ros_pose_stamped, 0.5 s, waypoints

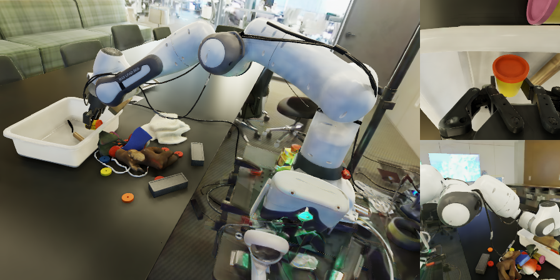R 848 -113 51, 36 -1 -93, -12 99 -6, 43. Camera 182 641 604, 17 -83 -52, -95 -28 14
pose: {position: {x: 0.8483, y: -0.1134, z: 0.0514}, orientation: {x: -0.063, y: 0.981, z: -0.019, w: 0.185}}
gripper: {position: 0.0430}

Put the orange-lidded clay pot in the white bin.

pose: {position: {x: 0.8504, y: -0.1157, z: 0.0342}, orientation: {x: -0.058, y: 0.980, z: -0.026, w: 0.188}}
gripper: {position: 0.0029}
